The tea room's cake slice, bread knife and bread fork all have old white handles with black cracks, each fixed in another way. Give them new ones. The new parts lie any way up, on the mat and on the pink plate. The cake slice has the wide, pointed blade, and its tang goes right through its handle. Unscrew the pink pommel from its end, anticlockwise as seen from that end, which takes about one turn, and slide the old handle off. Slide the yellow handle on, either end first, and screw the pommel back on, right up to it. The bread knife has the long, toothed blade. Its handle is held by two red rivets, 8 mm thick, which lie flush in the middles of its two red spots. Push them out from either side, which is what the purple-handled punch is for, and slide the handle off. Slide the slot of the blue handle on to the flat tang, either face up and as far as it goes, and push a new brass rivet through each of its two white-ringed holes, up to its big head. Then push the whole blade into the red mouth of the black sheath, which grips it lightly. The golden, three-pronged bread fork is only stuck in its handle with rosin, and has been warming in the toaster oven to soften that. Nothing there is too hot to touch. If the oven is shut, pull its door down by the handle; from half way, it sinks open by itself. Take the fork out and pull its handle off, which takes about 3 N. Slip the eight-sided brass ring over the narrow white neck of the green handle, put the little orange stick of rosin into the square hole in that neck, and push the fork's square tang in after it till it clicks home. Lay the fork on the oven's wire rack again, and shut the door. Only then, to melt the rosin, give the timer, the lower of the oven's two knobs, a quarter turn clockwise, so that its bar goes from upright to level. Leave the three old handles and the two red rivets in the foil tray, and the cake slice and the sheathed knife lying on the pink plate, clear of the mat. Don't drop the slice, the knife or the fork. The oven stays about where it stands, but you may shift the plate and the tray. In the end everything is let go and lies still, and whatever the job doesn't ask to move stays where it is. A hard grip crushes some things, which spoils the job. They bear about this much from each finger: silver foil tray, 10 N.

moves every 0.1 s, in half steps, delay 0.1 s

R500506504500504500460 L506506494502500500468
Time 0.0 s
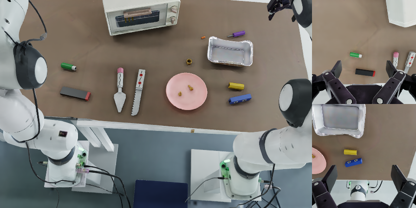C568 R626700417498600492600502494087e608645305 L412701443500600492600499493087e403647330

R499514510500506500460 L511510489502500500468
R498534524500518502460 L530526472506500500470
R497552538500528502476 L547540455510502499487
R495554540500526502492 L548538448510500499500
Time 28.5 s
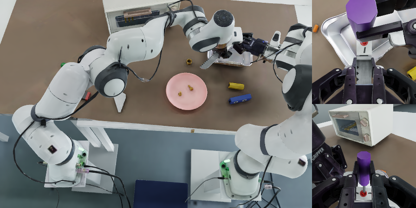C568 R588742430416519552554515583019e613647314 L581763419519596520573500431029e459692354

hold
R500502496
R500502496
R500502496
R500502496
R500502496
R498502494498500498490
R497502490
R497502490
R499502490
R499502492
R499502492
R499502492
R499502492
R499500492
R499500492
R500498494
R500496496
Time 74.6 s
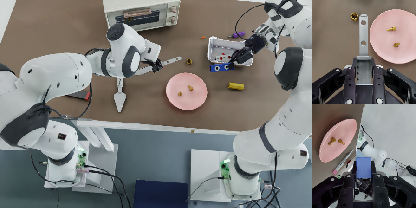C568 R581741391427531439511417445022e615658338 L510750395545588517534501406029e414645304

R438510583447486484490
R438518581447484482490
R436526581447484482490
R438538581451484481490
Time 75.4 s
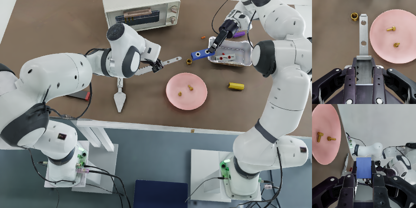C568 R562741407440513421496401487022e610680361 L510750395545588517534501406029e414645304

R468534534481492493490
R474532528486494497490
R475530520490496499490
R479528516492496501490
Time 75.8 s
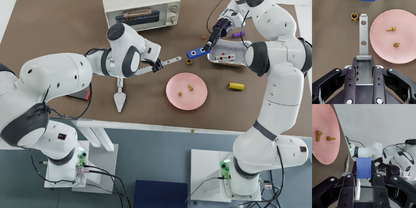C568 R558742410442509419493400494022e608686365 L510750395545588517534501406029e414645304

R479528512492498501490
R479526510494498500490
R481528509494498500490
R481528509
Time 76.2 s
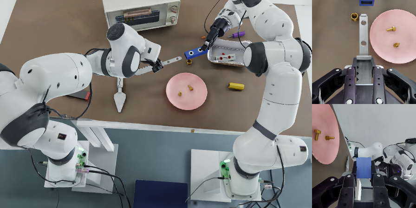C568 R556743410443509418492400495022e607687366 L510750395545588517534501406029e414645304

R481528509
R485530511
R489530511
R491530513
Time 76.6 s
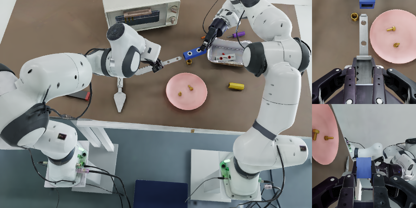C568 R555742410444509418491400495022e607688366 L510750395545588517534501406029e414645304

R491530513
R491530513
R491530513
R493528513
R495524510
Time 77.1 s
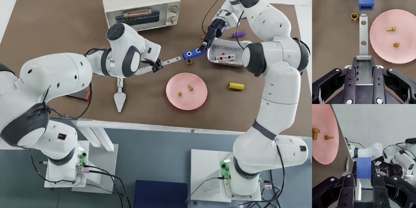C568 R554744410444507418492400496022e606689367 L510750395545588517534501406029e414645304

R499514508
R500504506
R502494504
R502490502
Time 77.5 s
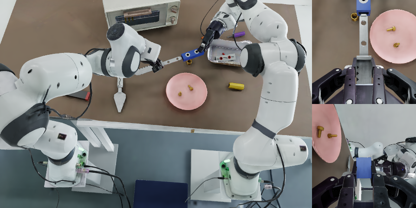C568 R553747411444506418493400497022e606692368 L510750395545588517534501406029e414645304

R502492498
R502494496
R502496494
R500496494
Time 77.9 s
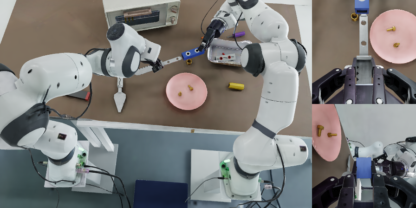C568 R554746412444507418493400497022e607692368 L510750395545588517534501406029e414645304

R500496494
R500496494
R500496494
R500498494
R501498492498500502490
R499500492496500504490
R499502492496502506490
R498504494496502506490
R498502496496502506490
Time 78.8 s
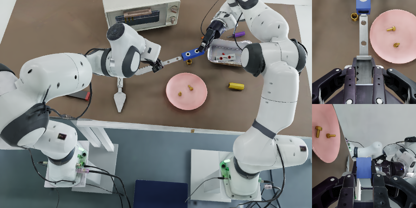C568 R553746411443505418493400499022e607692368 L510750395545588517534501406029e414645304

R498502498498500506490
R496500500
R498500500
hold
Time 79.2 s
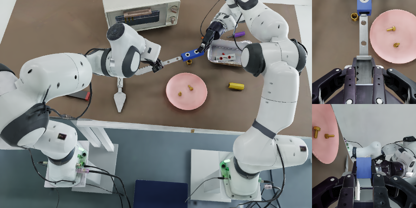C568 R553746410443504418494400500022e607692368 L510750395545588517534501406029e414645304

hold
hold
hold
hold
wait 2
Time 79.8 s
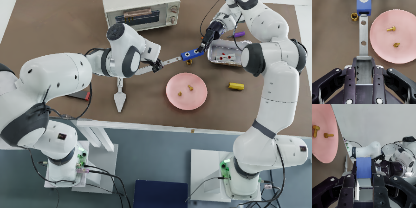C568 R553746410443503418495400499022e607692368 L510750395545588517534501406029e414645304

hold
hold
hold
hold
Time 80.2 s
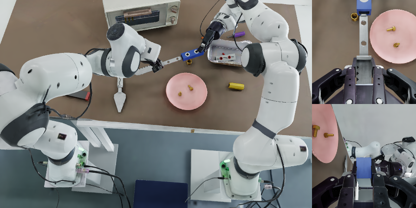C568 R553747410443502418496400500022e607692368 L510750395545588517534501406029e414645304

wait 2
R498502502
R496502502
R494502500
R492502501
R488502499
R484502497
R480504495
R480504495
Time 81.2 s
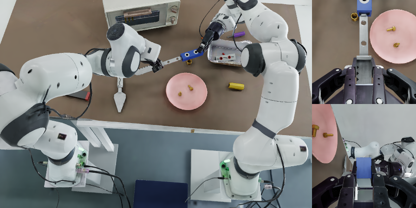C568 R552747410443502418497400500022e607693368 L510750395545588517534501406029e414645304

R475504494
R469504492
R470502494
R467502492
R469500492
R473500492
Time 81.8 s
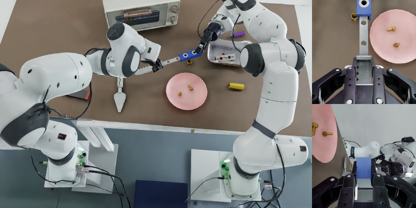C568 R550747410443502418497400500022e606693369 L510750395545588517534500406029e414645304

R475500492
R475500492
R475500492
R475498492
R477498494
R490498497
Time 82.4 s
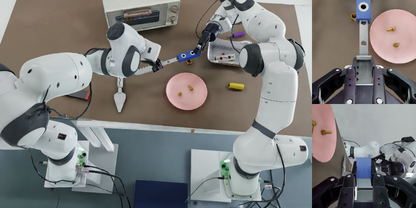C568 R547748409444501417498400500022e605692368 L510750395545588517534500406029e414645304

R504496500
R510496501
R512498501
R510498501
